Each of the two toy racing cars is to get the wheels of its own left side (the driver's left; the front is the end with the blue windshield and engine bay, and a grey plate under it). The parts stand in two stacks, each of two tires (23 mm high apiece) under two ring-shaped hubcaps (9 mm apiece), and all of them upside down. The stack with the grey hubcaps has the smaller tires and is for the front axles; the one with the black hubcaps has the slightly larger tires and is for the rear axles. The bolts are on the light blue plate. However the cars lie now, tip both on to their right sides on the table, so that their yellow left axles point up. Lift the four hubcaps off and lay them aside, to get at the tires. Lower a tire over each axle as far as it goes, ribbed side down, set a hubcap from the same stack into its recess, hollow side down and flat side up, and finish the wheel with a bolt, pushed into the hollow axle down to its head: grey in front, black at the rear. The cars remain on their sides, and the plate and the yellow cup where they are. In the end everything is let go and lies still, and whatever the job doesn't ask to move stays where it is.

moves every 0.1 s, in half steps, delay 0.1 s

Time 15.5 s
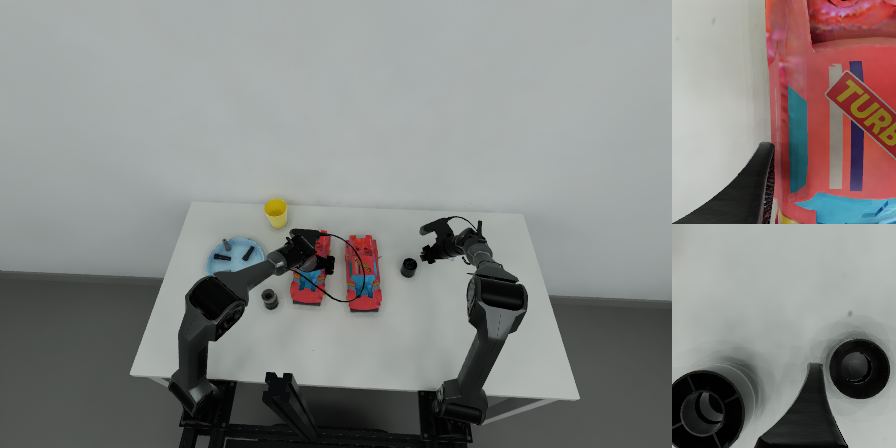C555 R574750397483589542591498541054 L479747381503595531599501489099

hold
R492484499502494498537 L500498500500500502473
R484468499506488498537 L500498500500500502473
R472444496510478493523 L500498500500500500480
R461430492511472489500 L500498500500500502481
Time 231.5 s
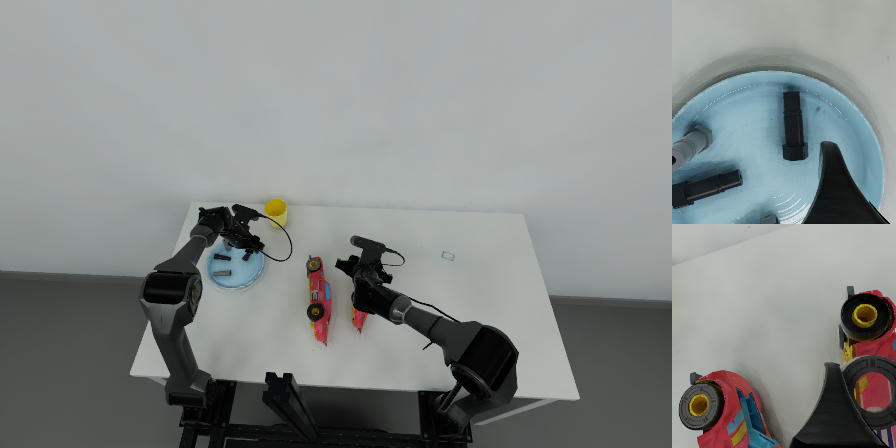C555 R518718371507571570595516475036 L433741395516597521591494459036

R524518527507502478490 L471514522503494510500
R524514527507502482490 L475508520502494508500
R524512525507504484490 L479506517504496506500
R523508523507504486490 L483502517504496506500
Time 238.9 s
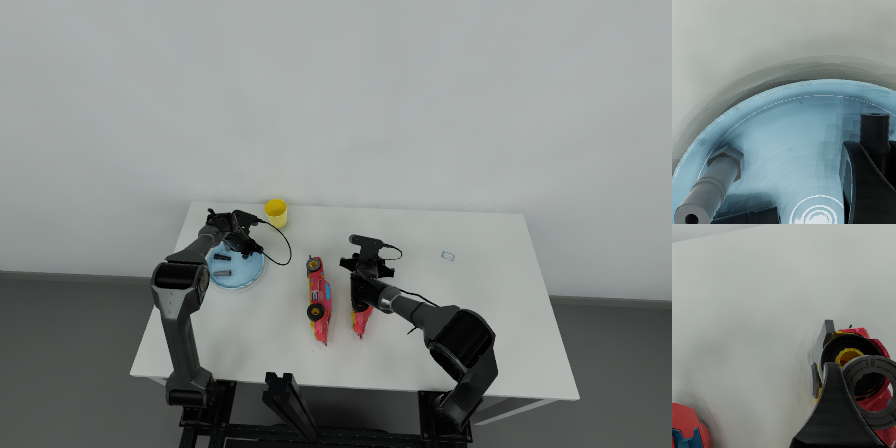C555 R523727378518570569597500475036 L428753400507598520592501462013

R501478514 L498484502
R501480512 L498484502
R500484508 L498486502
R502490504 L498490502
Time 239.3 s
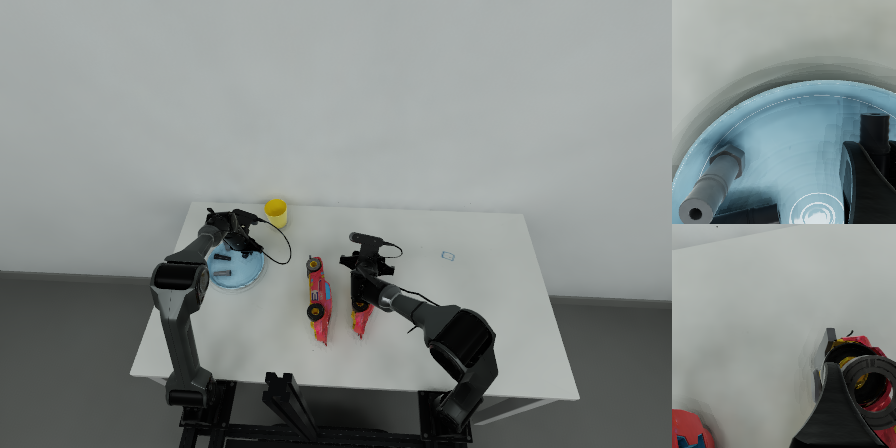C555 R523725380518569570597501474036 L428752400507598520592501462013

R502492502 L498496500
R504494502
R502496500
hold
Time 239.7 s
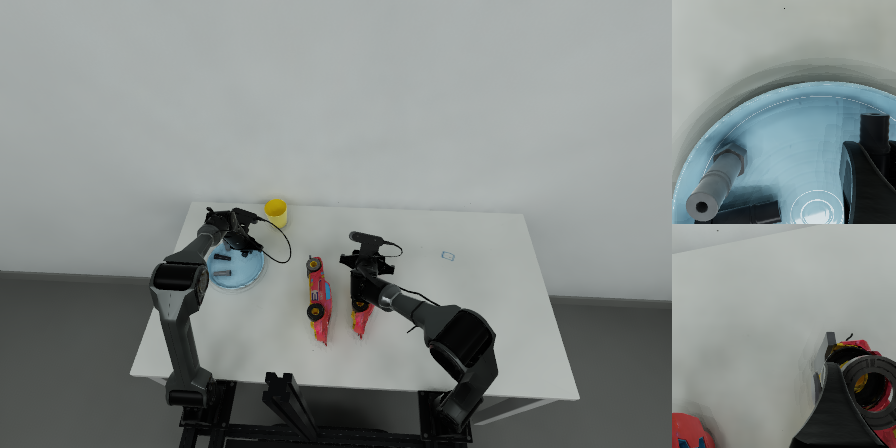C555 R523725380518569570597501474036 L428751400507598521592501462013

hold
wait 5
R495498488500496502490
R493496476500494502490
R492496470500492502490
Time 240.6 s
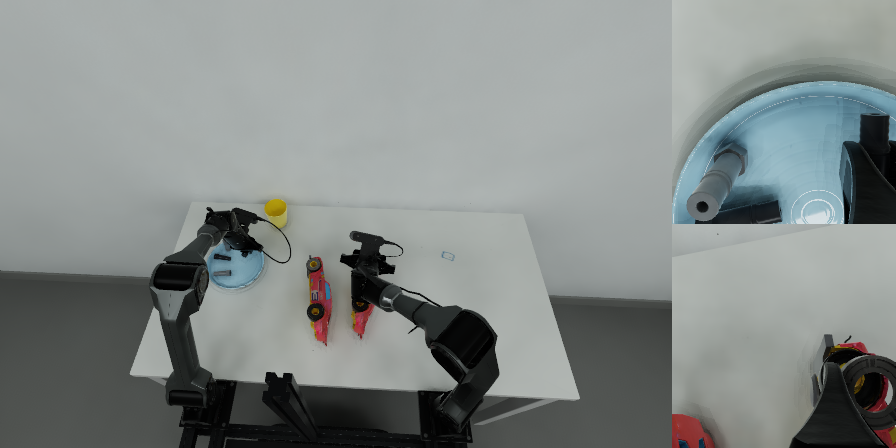C555 R524724380518568571597501474036 L428751400507598521592501462013

R491500477500492502490
R491502481500492502490
R489504481500492502490
R487506481500490502490
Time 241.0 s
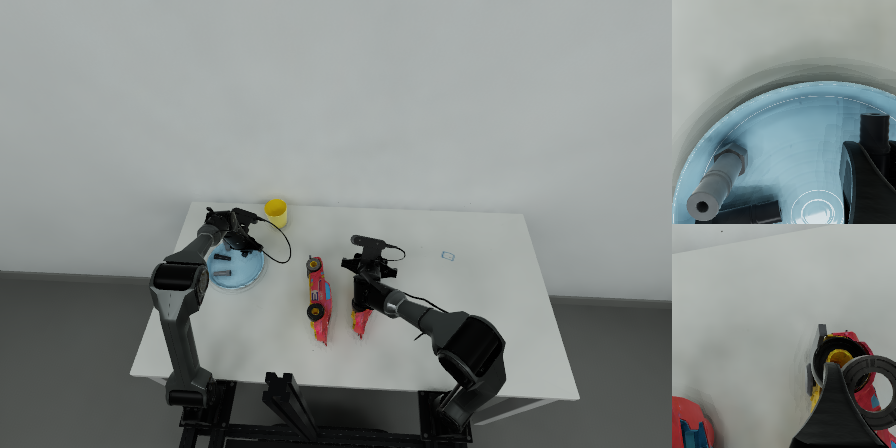C555 R524722376516568572597501477036 L428751400507598521592501462013

R488508493500492504490
R490510503500494504490
R493512508
R494512506
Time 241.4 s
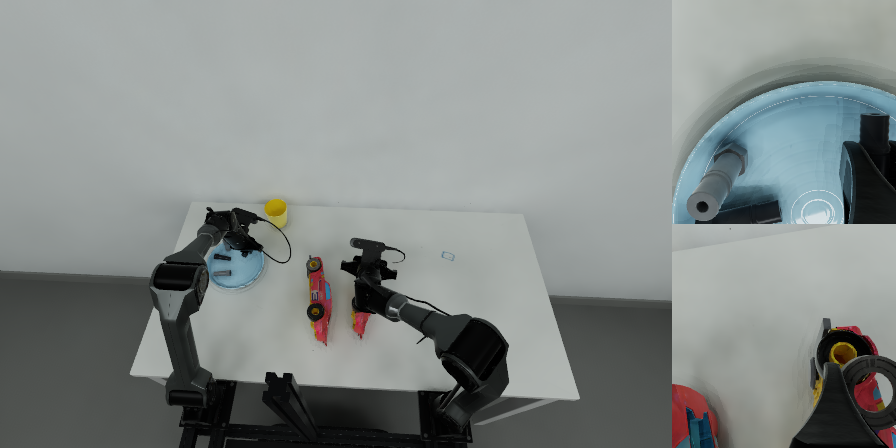C555 R523722375514567573598502480036 L428751400507598521592501462013

R496514504
R496514500
R494514500
R496514500
R496514500
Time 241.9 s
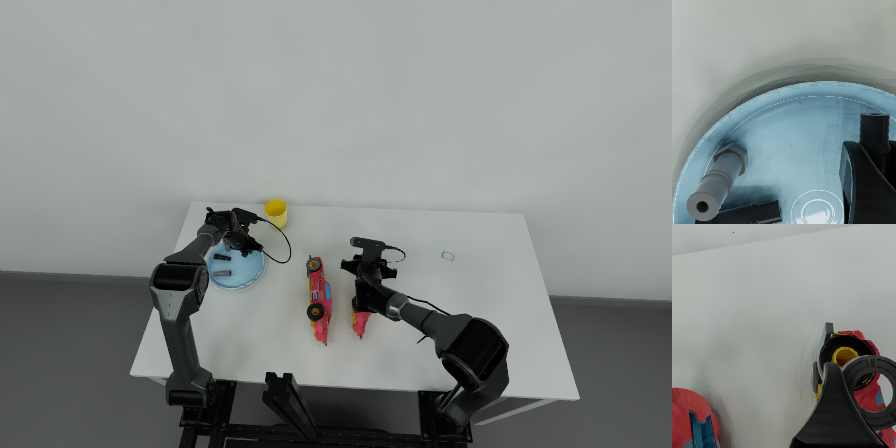C555 R523722376513566574598503480036 L428751400507598521592501462013

R496512498
R498508498
R500506498
hold
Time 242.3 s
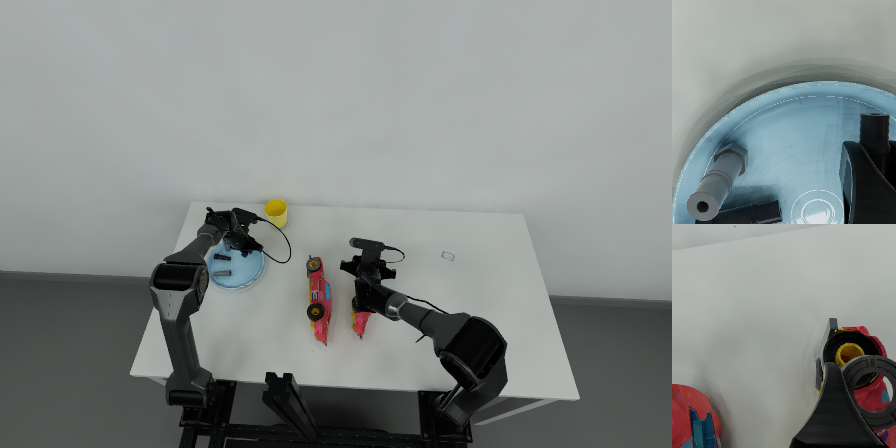C555 R522723376512567573598503481036 L428751400507598521592501462013

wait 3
R500502508
R503506516
R506510530
R504510538500502500490
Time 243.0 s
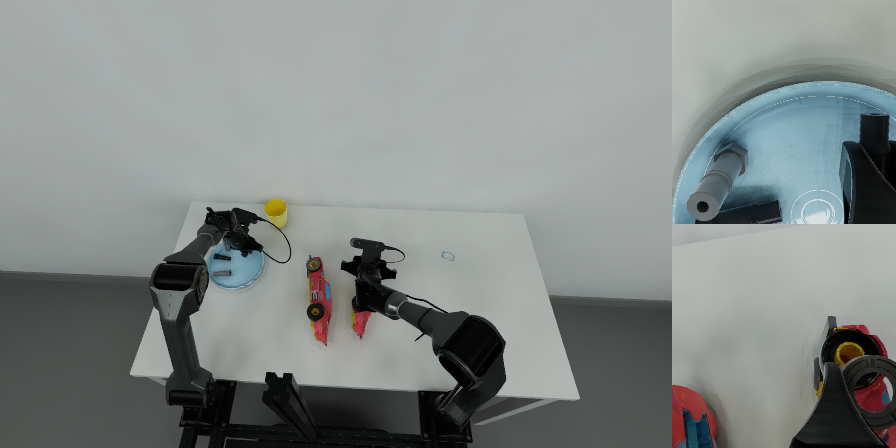C555 R523725377513568572598503481036 L428751400507598521592501462014

R502506536
R500506530
R500506526500498502490
R497502520
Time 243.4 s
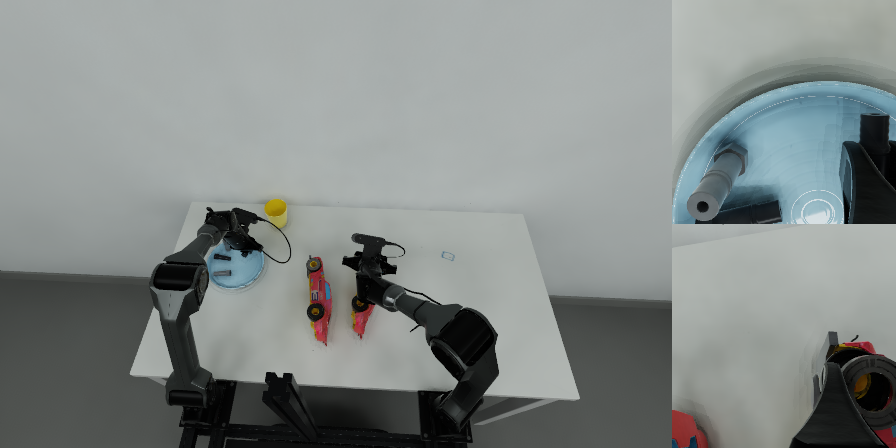C555 R524728381514569572598502479036 L428751400507598521592501462014

R497502514
R495504508
R494504504
R494506502
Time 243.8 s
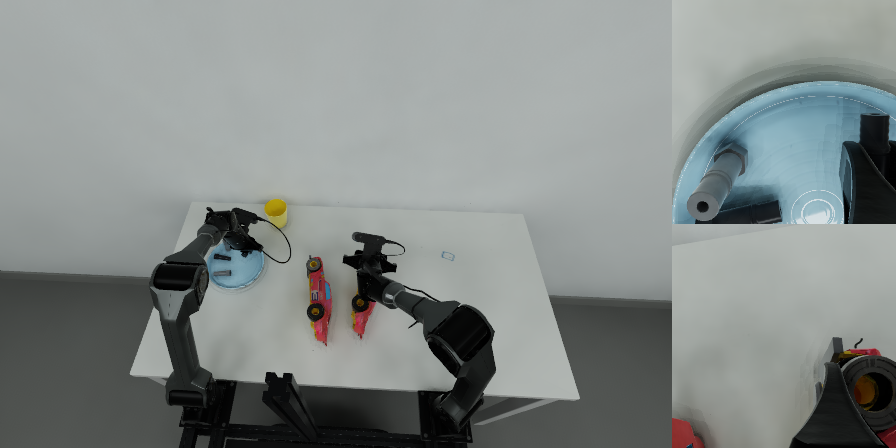C555 R524729383513569571598503480036 L428751400507598521592501462014

R496504498
R496504494
R496506492
R495506490
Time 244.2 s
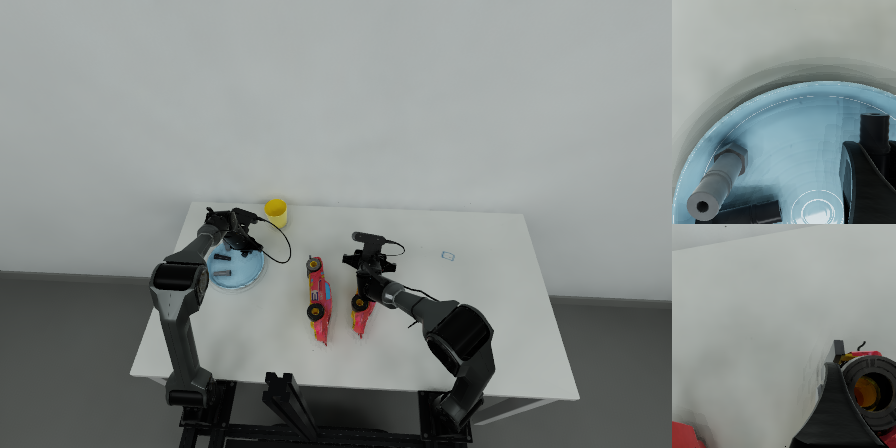C555 R524729384512568572598504480036 L428751400507598521592501462014

R498506492
R498508492
R498508492
R498508492
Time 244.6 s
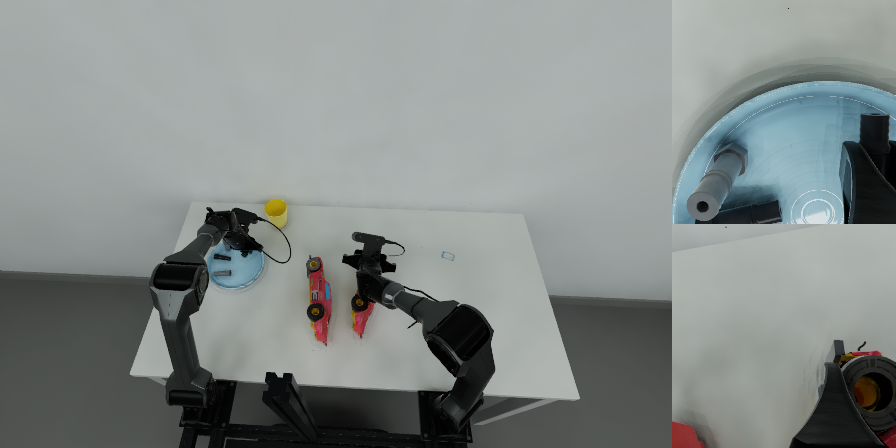C555 R524729384512568572598504480036 L428751400507598521592501462014

R500506492
R500504496
hold
hold
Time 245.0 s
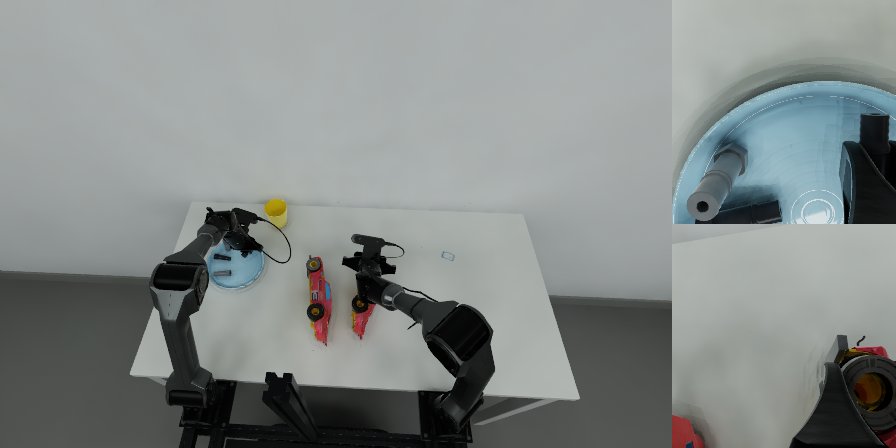C555 R524731383512568572598503480036 L428751400507598521592501462014

hold
hold
R500498502500502500514 L511492491498496496490
R500498502500502500512 L523484485495492490490
R500498502500502500508 L542472469489486485490
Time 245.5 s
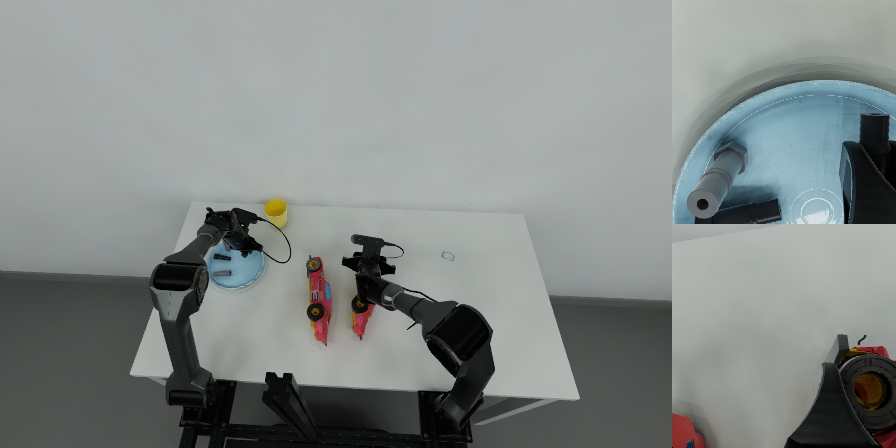C555 R523731383512569572598503480043 L428751400507598521593501463014

R502494502 L559464456485480477490
R502494502 L562468458485482477490
R500484498 L567466454484482475490
R498474494 L569464452482482475490
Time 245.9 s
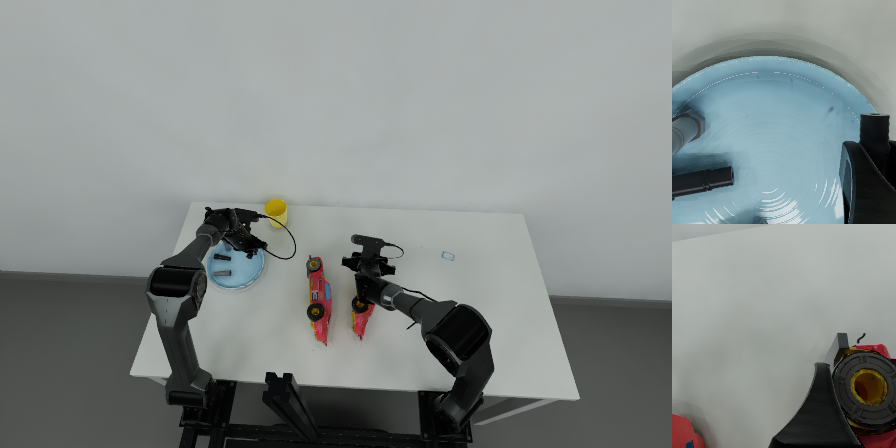C555 R523731382513569571598503480047 L433746395513598517595492471014

R498470492502498500500 L563466456485482477490
R489452479506490496490 L573460451482480473490
R478436467507484490490 L581454445480478469490
R469436460507476482494 L584450441478476467490
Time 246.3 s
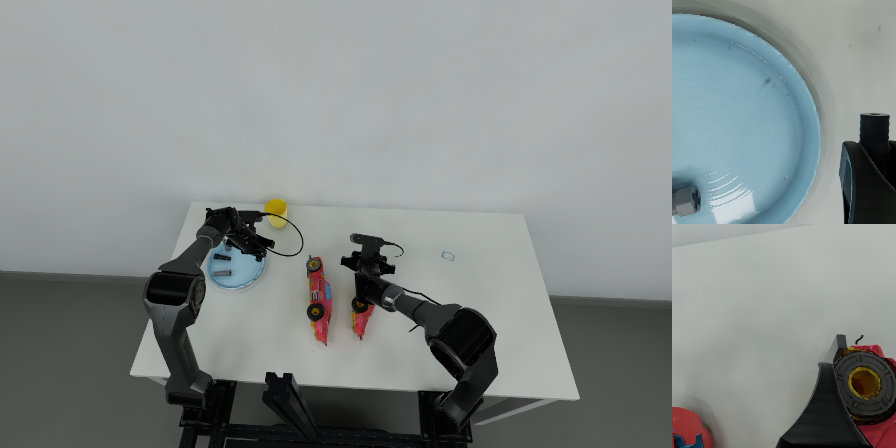C555 R523727381513568572598502480043 L442740389523597512596479482014

R467444458509472477500 L583448443478478469490
R474456468507474480500 L569458454482482475490
R474458470509474479500 L567460456482482475490
R474460468511470477500 L569458454482482473490
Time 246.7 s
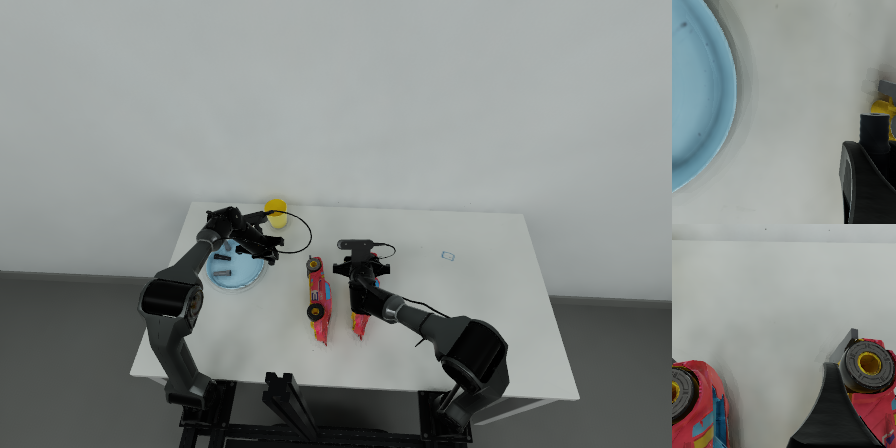C555 R516718375508564576600492496038 L454731381537593507593463499014

R478464471511474479500 L562460458482484475490
R476464469511472477500 L565456456482484475490
R474464468512470475500 L567452454480482473490
R478468471512474475500 L561458456483484477490
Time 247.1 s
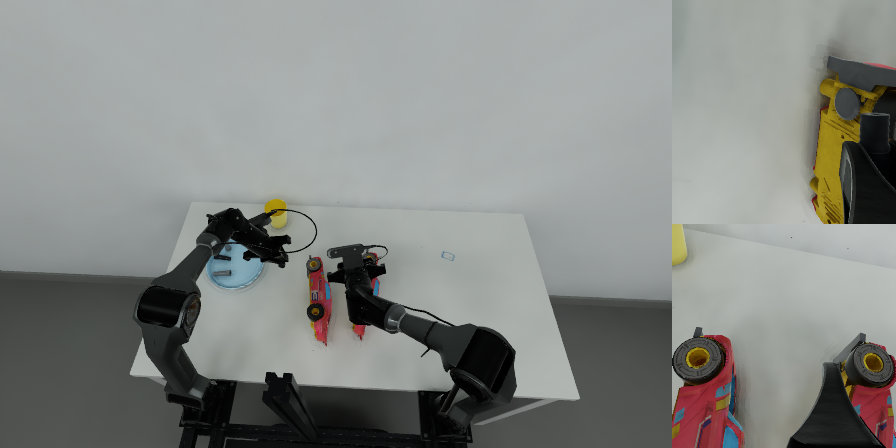C555 R511712369503560580598482509038 L463724375547588505587452511014

R476468471514472475500 L563454456480484475490
R476468469514472475500 L567452456480482473490
R478472473513474477500 L560456460482484475490
R476472471515472477500 L564454458482484475490
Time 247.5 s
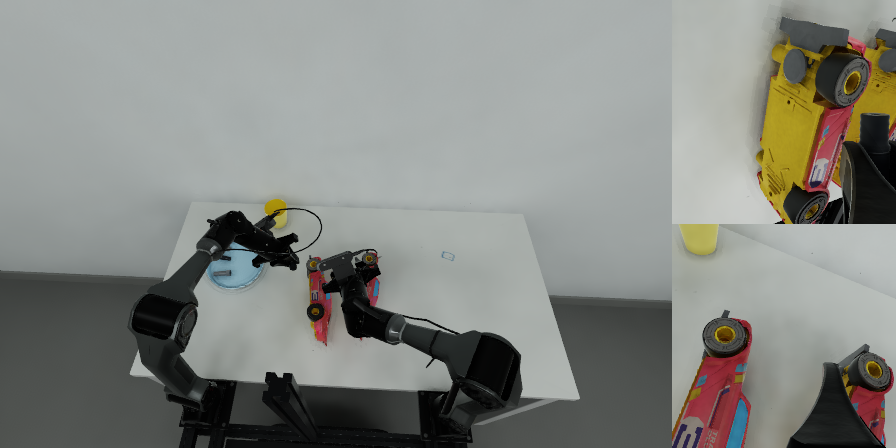C555 R507708365499555583593471521038 L471718370556583504580445523014

R474472470516470475500 L565450456480484473490
R478474475515474479500 L558456462485486477490
R472474472517472477500 L548460469487488479490
R468474468520468473500 L541466475489490483490
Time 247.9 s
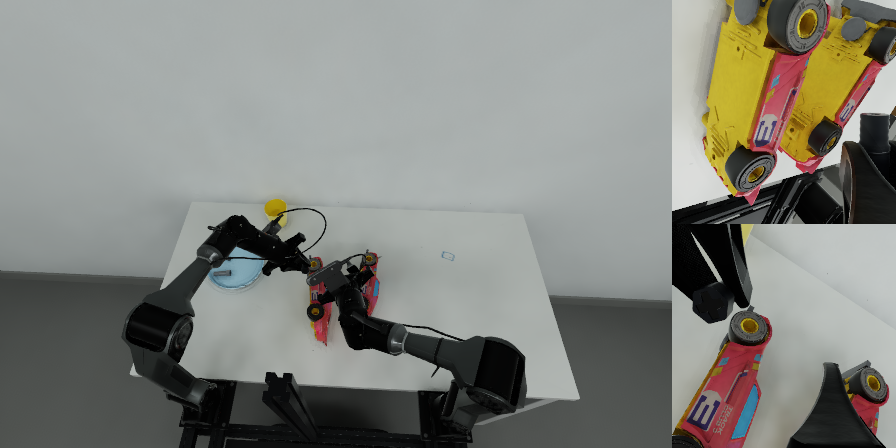C555 R502704360491550586584457534038 L481710362566575502569438537014

R462474464524464468500 L529478486491492489490
R458474463524462468500 L520486493496496492490
R460476462524464470500 L512494499
R464480466522466475500 L510494499
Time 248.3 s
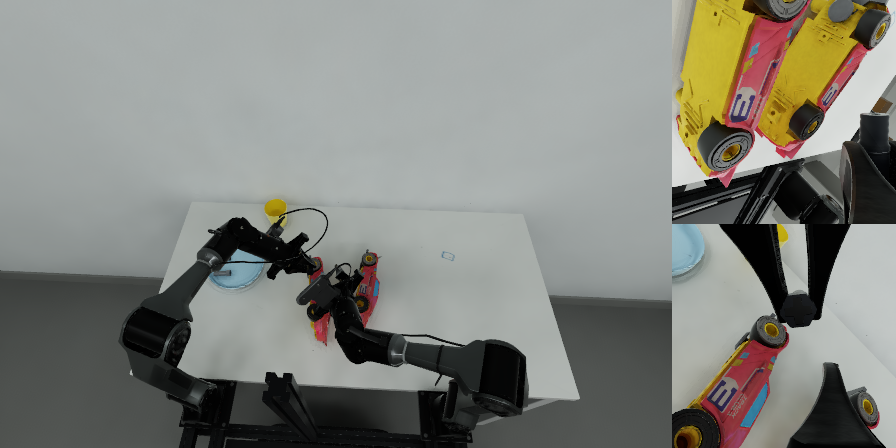C555 R495701354481543588569442543038 L484707360569572501565437542014

R470484474519472479500 L510494501
R473490486517478483500 L510496501
R473494492513480487500 L508496500
R476498496511482489500 L506498500
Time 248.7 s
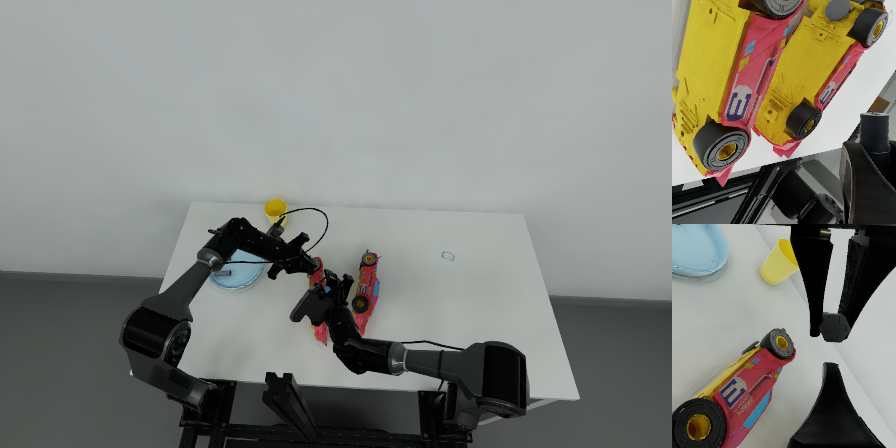C555 R490699350474538589557431546038 L484707360570571501565436542014

R478504497507484490500
R480510501505488492500
R484512507504492494500
R487512511502494496500
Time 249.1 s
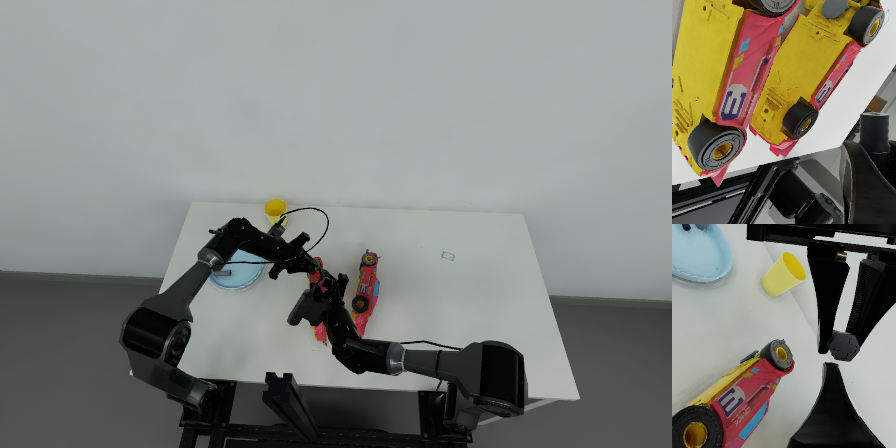C555 R487699350470535589550427546038 L485707360571571501564435542014

R489510513
R491506511
R492502506
R494500504
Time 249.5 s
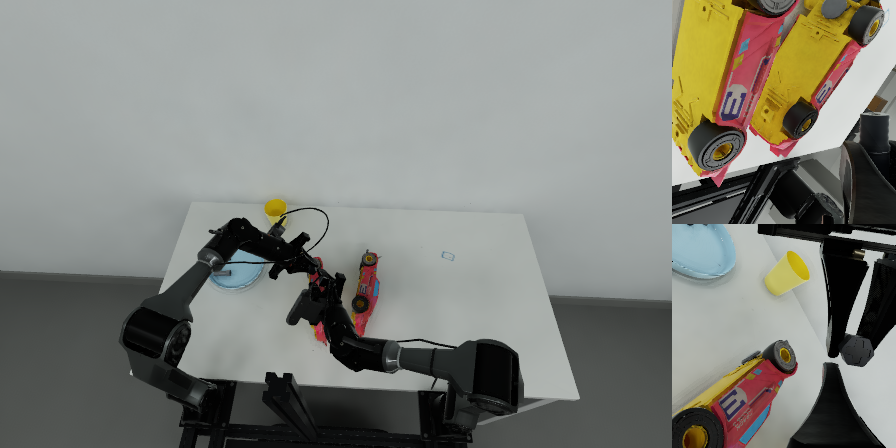C555 R486701351470535589548426546038 L485707360571571501564435542014

R494498502
R494498502
R494498502
R496500502
hold
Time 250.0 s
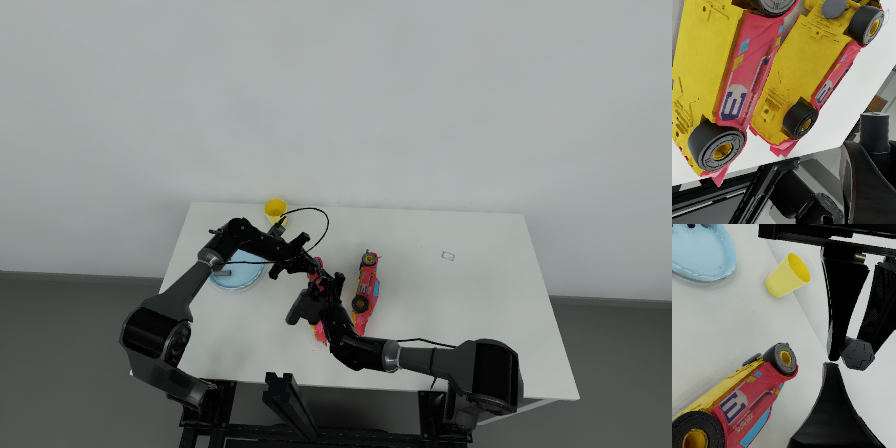C555 R486701351469535588548426546038 L485707360571571501564435542014

hold
hold
hold
R497504510
R493506516
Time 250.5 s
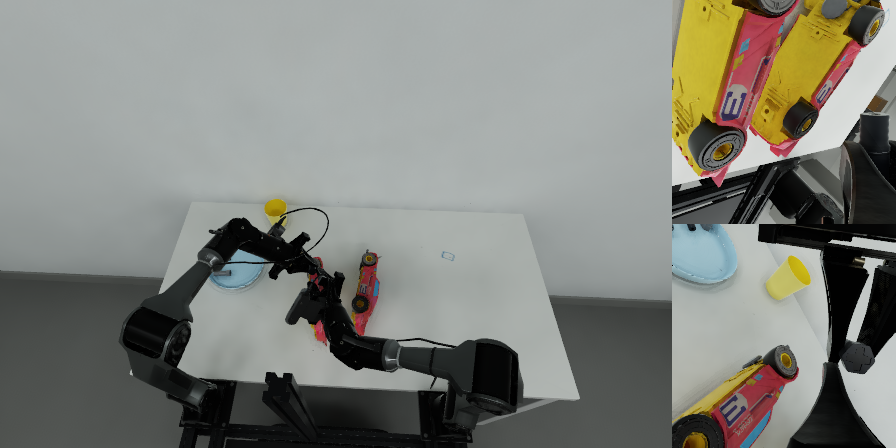C555 R485701352468535588548426547038 L485707360571571501564435542014

R489506521502498500500
R493504512
R493502510
R493502510
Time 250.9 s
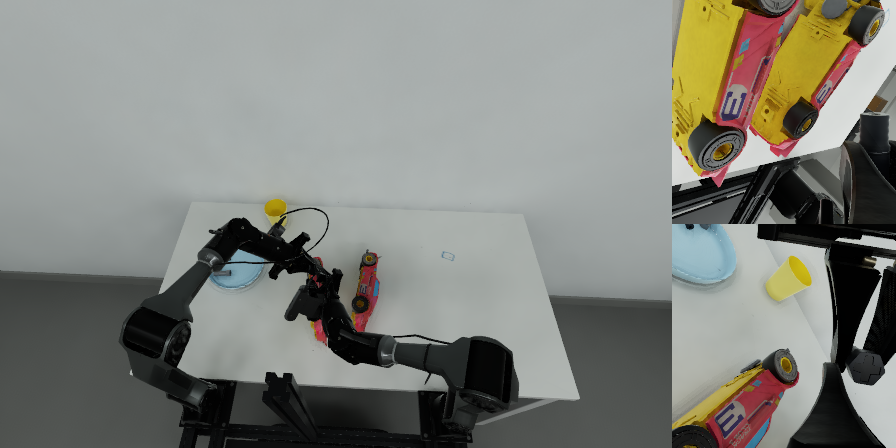C555 R484702354468534588548425546038 L485707360571571501564435542014

R493504514
R491504517
R493502512
R494498506
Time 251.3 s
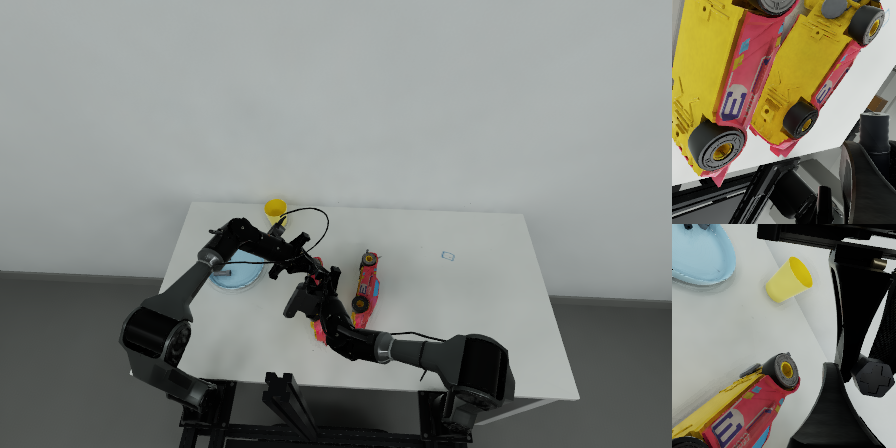C555 R483703357468534588547425547038 L485707360571571501564435542014

R498496502
R498496502
hold
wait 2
R500498500500500500471
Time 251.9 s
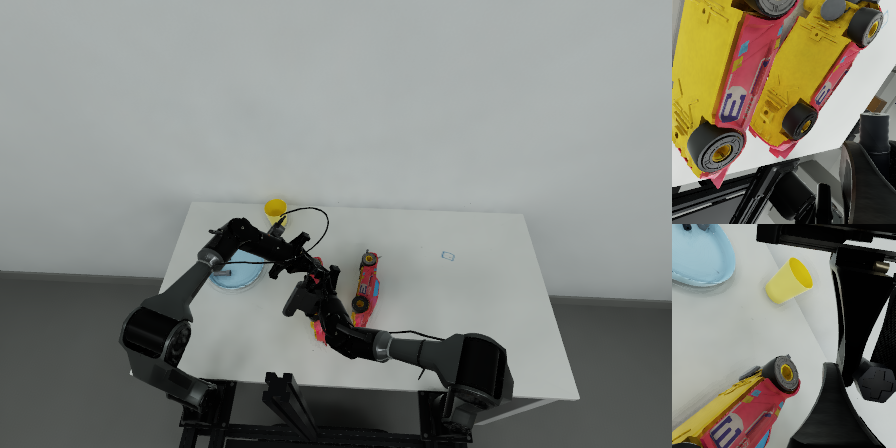C555 R483703357467534588548425547038 L485707360571571502564435542014

R500498500500500500471
R500500500500500500484
R500500500500500500490
R500500500500500500490
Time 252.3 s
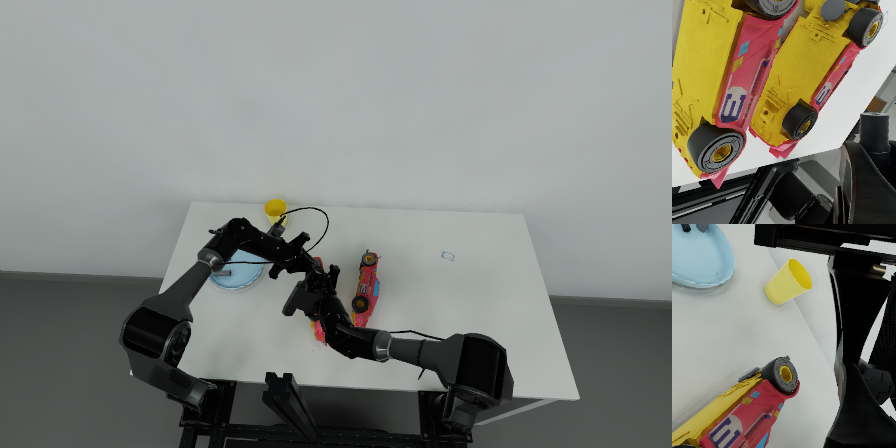C555 R483703357467534588548426546019 L485707360571571502564435542014

R500500500500500500490
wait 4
L500500502500500500519
L500500500500500500519
L500500500500500500514
hold
hold
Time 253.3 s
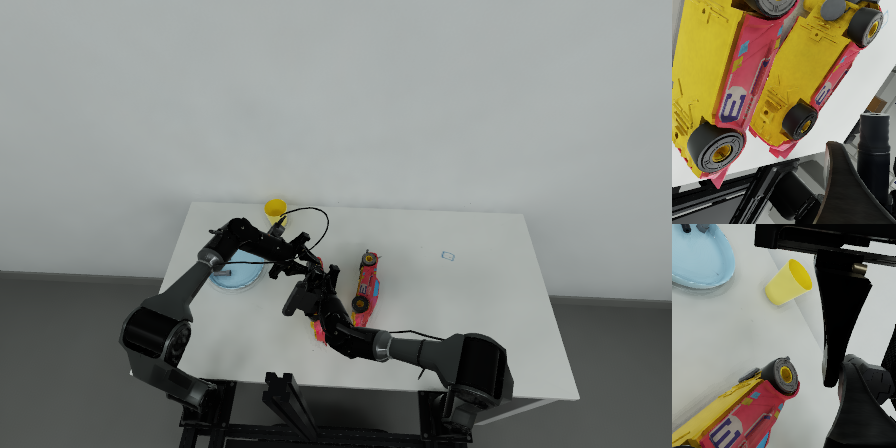C555 R483703357467534588548426547019 L485707360571571502564435542031

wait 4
R503498490 L490492503
R507496480498500500490 L478484503
R510500467486504501490 L454486509496492504505
R515504459476510501490 L435488516493484508505
R516508461468514504490 L423502525489476515500
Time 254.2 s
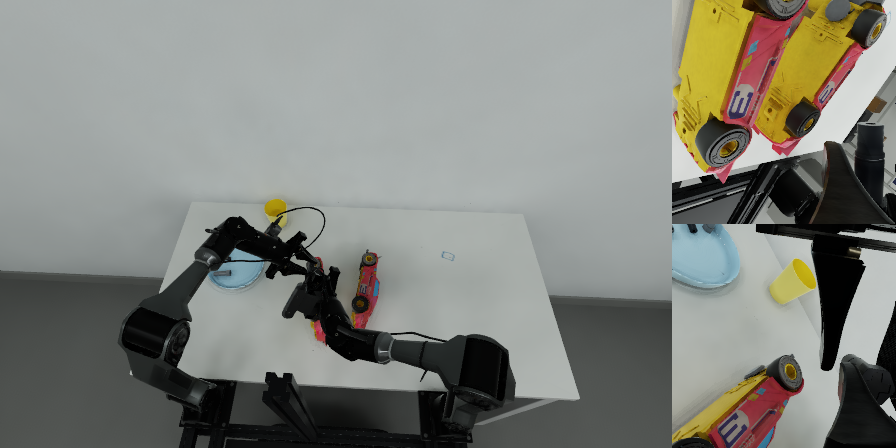C555 R483703355467537587548427549019 L482706361570571501563437544034

R514510465464516504490 L418520527485470519500
R510508475470514504490 L435520522489476517500
R510510475470512504490 L435526522487476517500
R510510471466514504490 L431534522485474519500
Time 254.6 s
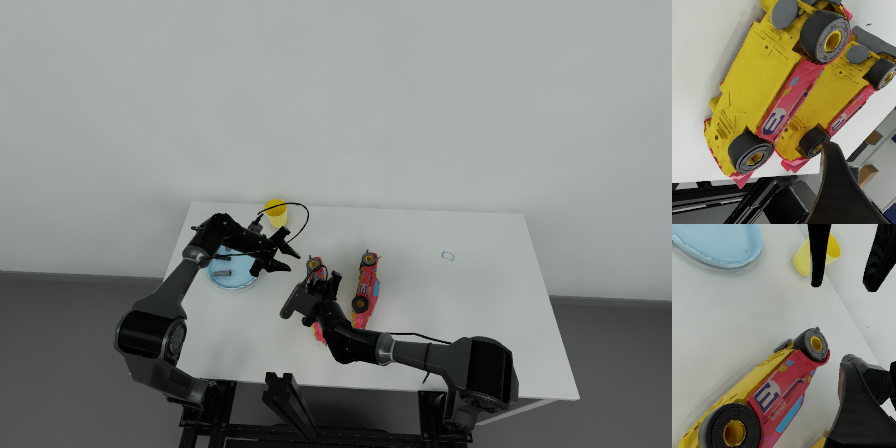C555 R484705350473551581553438557019 L471709365564577506561445557035

R506508474472510504490 L441532518485476517500
R508508473470512504490 L435538520483474517500
R510510473466512502490 L427544523481472519500
R509508477470510502490 L437540518483476517500
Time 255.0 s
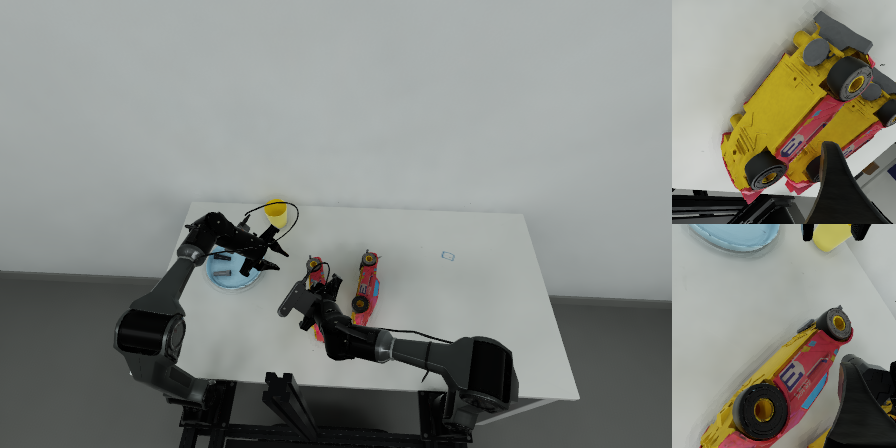C555 R484706347476562575558447562019 L463712367558581508558453567035

R511512477468510502490 L433542518483472517500
R508516475466512502490 L427544521483470519500
R509514479470510502490 L437538518485474517500
R506514476468510500490 L431542518483472517500
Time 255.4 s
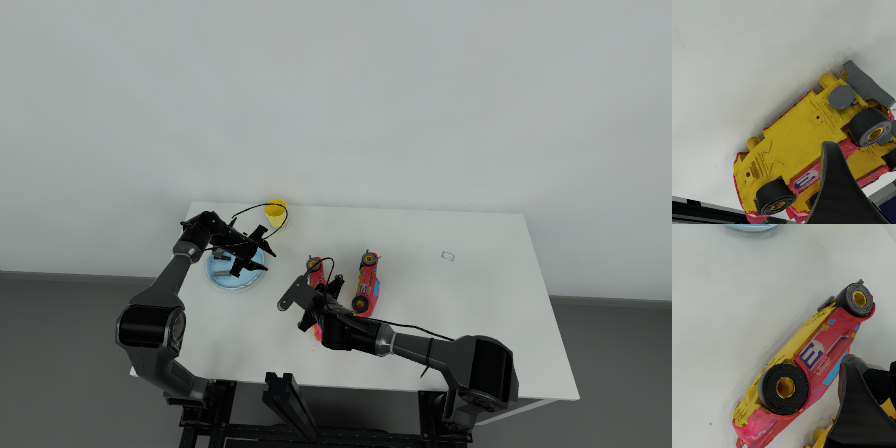C555 R485707343479574564564461566019 L452718371548587508550465579035

R508516473464510500490 L425544521483470519500
R505512478468508502490 L435538520485474517500
R506514476466506502490 L429538522487472519500
R504514474464508502490 L426538527487470519500
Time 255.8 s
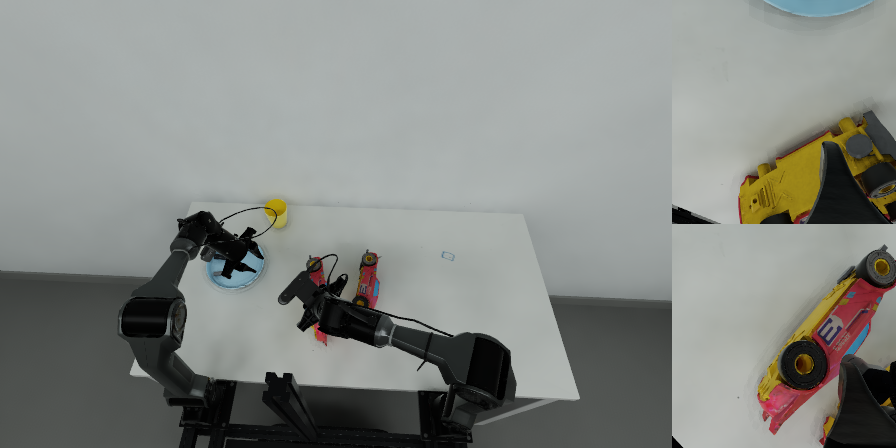C555 R486709341482584552568473568019 L443725372540592505541477588035

R504512476468506502490 L433532526489472517500
R503512476466506502490 L428536527489472519500
R504512474464506502490 L422540527489470519500
R503510478468506502490 L431534524491474517500
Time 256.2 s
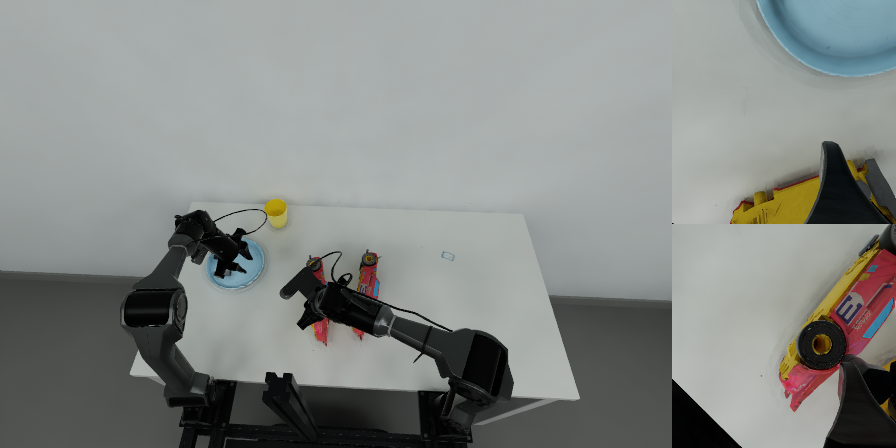C555 R487710338482591538572485568019 L433731375532595502530488595035

R499512482472504502490 L427536523489472519500
R495514488476504501490 L425538523489470521500
R494514492480502503490 L431534522489472519500
R494512496486500503490 L433532520491474517500
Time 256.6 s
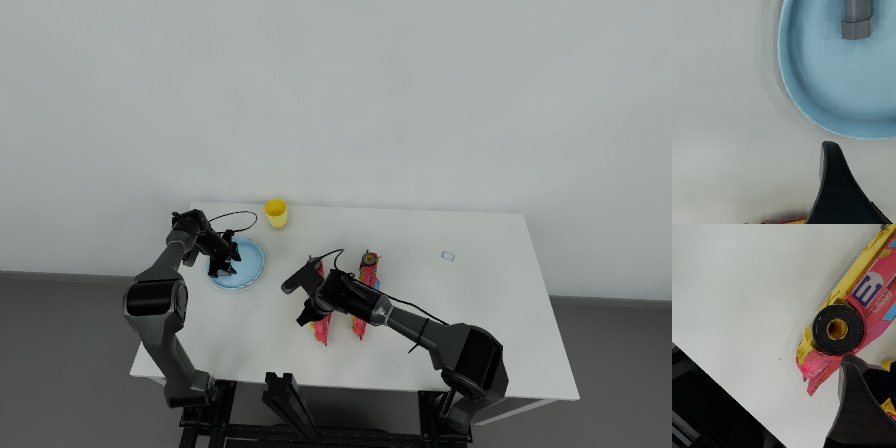C555 R487712336483595526574496567019 L424737377523597499517497599035

R494508498492500500490 L441526518493478514500
R494506498 L447524515495480514500
R494506498 L453520513495482512500
R496506498 L459516513497486510500
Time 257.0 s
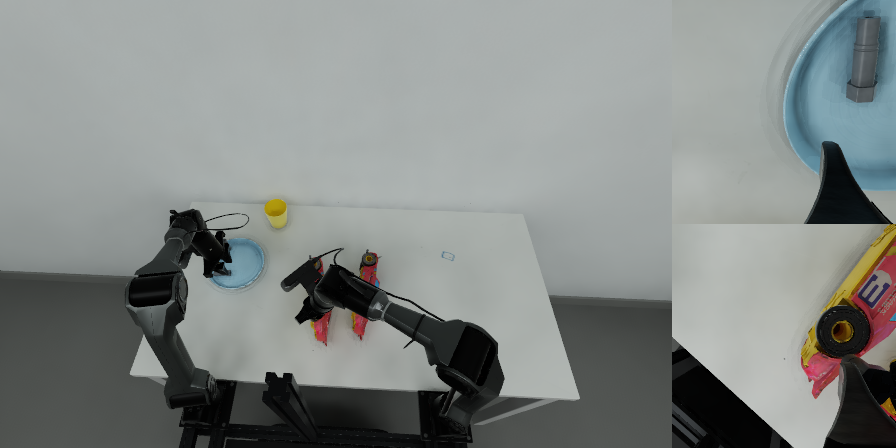C555 R486713337483596522575498566019 L417742379517598496506503600035

R496504496 L467512512499490508500
R498502496 L471510512499492508500
R498500496 L473508510499490508500
R498500496 L471510510499490508500
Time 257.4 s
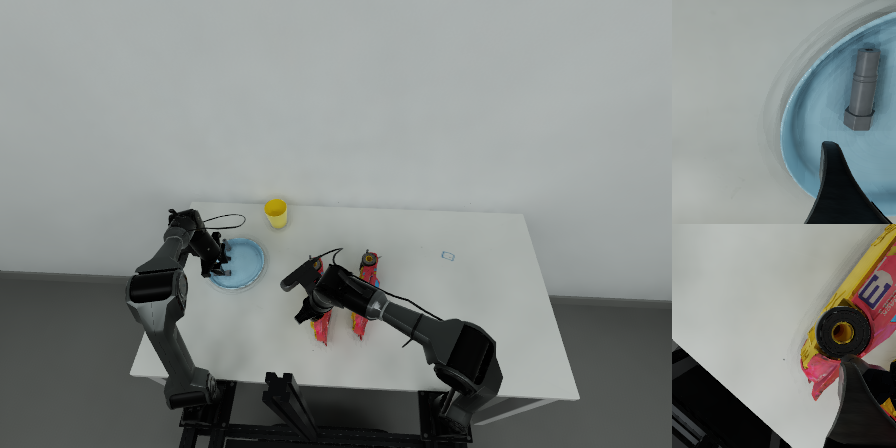C555 R486714337483596522575498566019 L413743379515599495502505600035

R498500494 L471510510499490508500
R498500496 L471510510499490508500
R498500496 L475506510500492506500
L481504509500496506500
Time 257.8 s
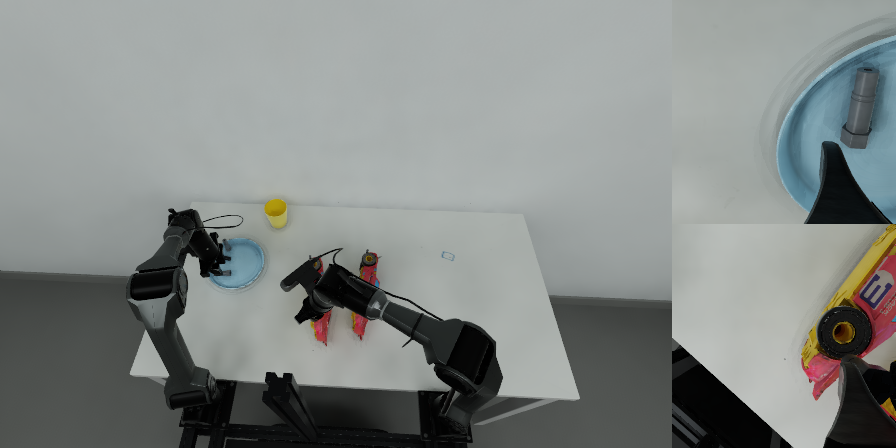C555 R486714337483596522575498567019 L411745380513599493497507600035

L485502509502498506500
L486500507
L486500507
L486500507
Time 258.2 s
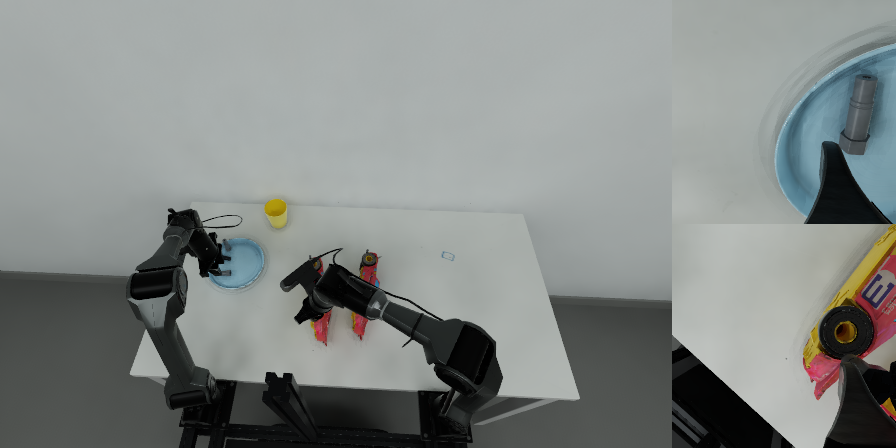C555 R486714337482596521575499567019 L410745380512599493497507600035

L490500505
L492500504
L496500502
hold
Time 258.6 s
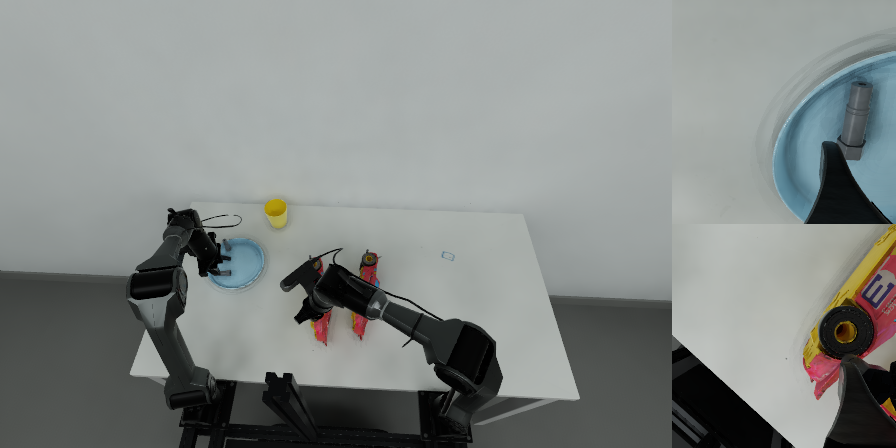C555 R486714337482596521575499567019 L409745381511599494496507600035

hold
hold
R498506504500498502490 L500512502
R497510508 L502522502
R493516514 L504534502
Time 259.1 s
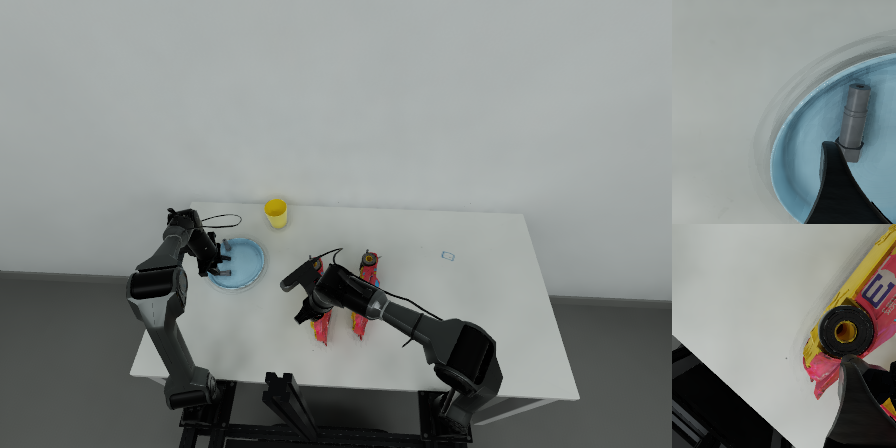C555 R486714337482596521574499567019 L409746381510599494496507600035

R491522517500500504490 L506538498498502498500
R489522517 L506538494
R491518515 L507534492
R493514510502500504490 L507526492
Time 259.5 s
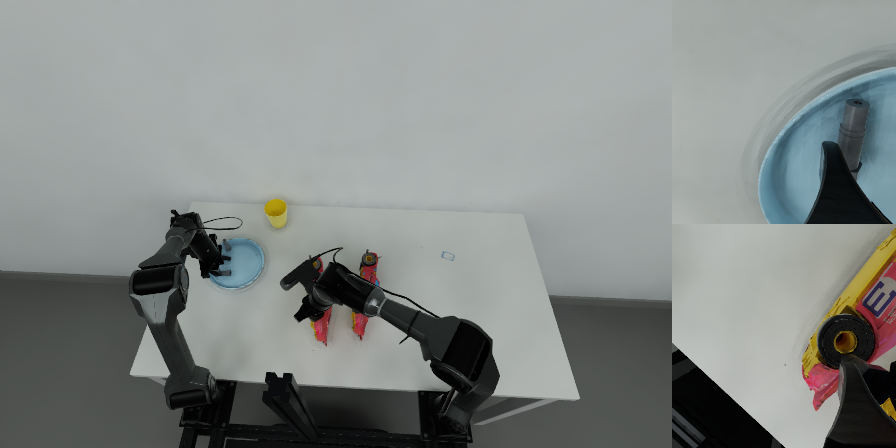C555 R485716339482596520574500567019 L408751382510599495495506600035

R495514508 L507522492
R494514506 L507522490
R495516508 L507524490
R496516506 L509522489
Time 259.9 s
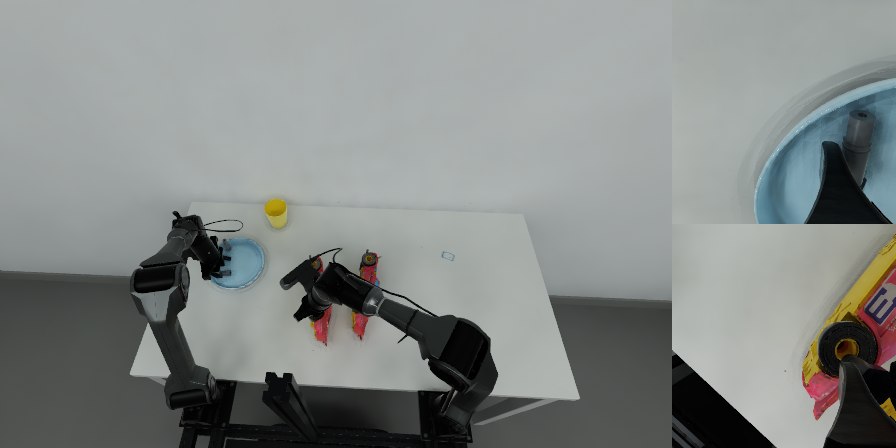C555 R485718340481596521574500567019 L408753382510599495495506600035

R496516506 L509516491
R498514504 L509510491
R498510504 L509506491
R498508504 L509506489
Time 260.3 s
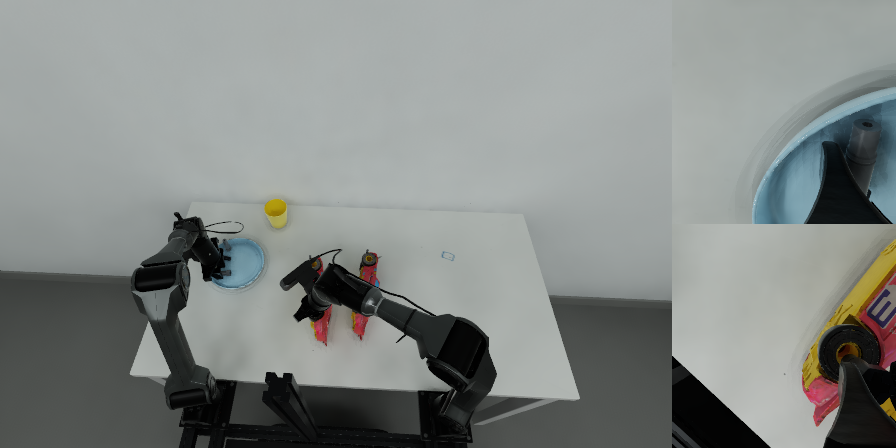C555 R484720340481596521574500567019 L408756382510599495495506600035

R498506502 L509506489
R498504502 L509504491
R498504502 L508502496
L506500498
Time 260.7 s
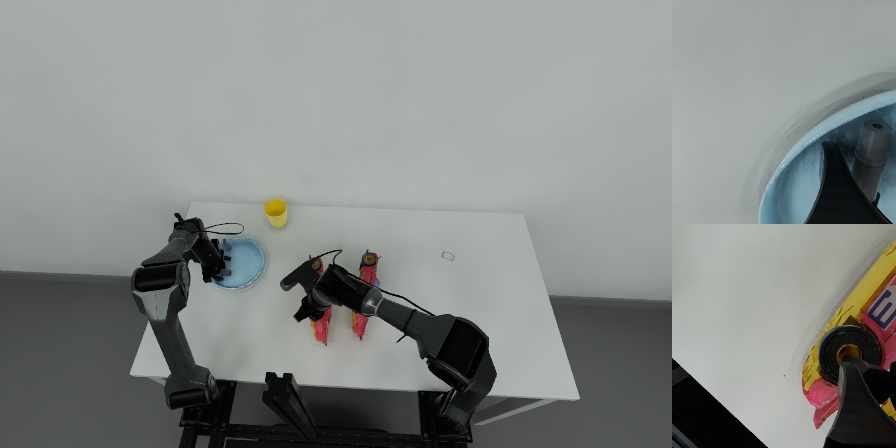C555 R484720340480596521574500567019 L408756381510599494496507600035

L506500498
L504500498
hold
hold
